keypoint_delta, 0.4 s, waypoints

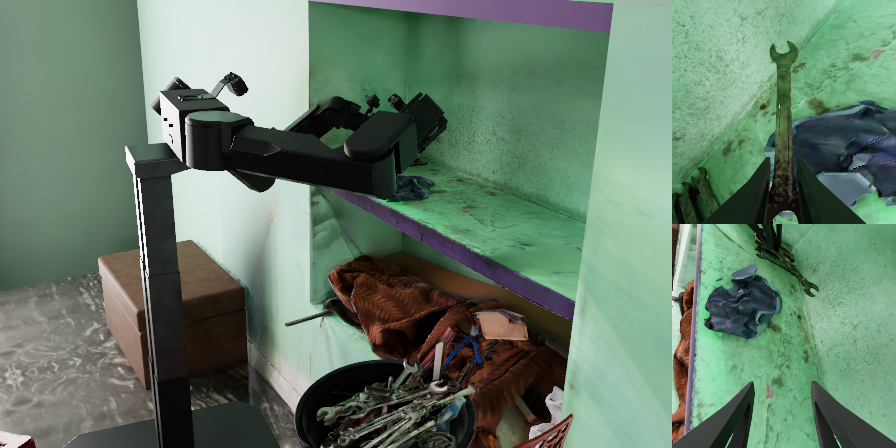R 215 420 1754, 15 51 85, 72 -65 26, 44. L 149 490 2047, 88 45 -11, -31 39 -87, 20. Camera 626, 0 34 94, 100 0 0

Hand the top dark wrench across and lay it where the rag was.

R499502503498503500504497502 L535475454480498456479506409
